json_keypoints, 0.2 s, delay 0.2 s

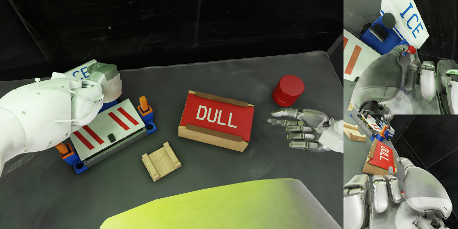R 432 -272 133, 42 91 -4, 8 1 100, 26, tips -47 -76 198, -44 -110 198, -25 -78 96, -5 -80 91, 14 -87 81. L 624 177 117, 69 34 -64, 46 -89 3, 18, tips -44 81 194, -44 108 194, -26 76 99, -5 79 94, 13 84 83. Camera 167 43 784, 44 -7 -90, -16 -99 0
{"right": {"points": [381.7, -381.4, 138.7, 429.7, -272.7, 110.2, 433.5, -272.1, 156.5], "thumb": [-46.8, -76.2, 198.3], "index": [-44.3, -110.3, 197.6], "middle": [-24.8, -77.7, 96.2], "ring": [-4.6, -80.4, 90.7], "little": [13.6, -87.0, 81.5]}, "left": {"points": [541.6, 137.1, 194.7, 632.7, 160.7, 117.9, 615.2, 194.3, 116.9], "thumb": [-44.5, 80.6, 194.0], "index": [-43.8, 107.7, 194.0], "middle": [-26.3, 76.5, 98.7], "ring": [-5.3, 79.1, 93.7], "little": [13.4, 84.4, 83.3]}}

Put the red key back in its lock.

{"right": {"points": [381.7, -381.5, 138.7, 429.7, -272.8, 109.7, 433.6, -272.2, 156.9], "thumb": [-46.9, -76.5, 198.3], "index": [-44.1, -109.9, 197.5], "ring": [-4.7, -80.5, 90.6]}, "left": {"points": [541.7, 137.0, 187.2, 628.7, 168.6, 110.1, 619.5, 186.4, 109.7], "thumb": [-44.6, 80.3, 194.1], "index": [-43.9, 107.7, 194.0], "ring": [-5.2, 79.0, 93.8]}}
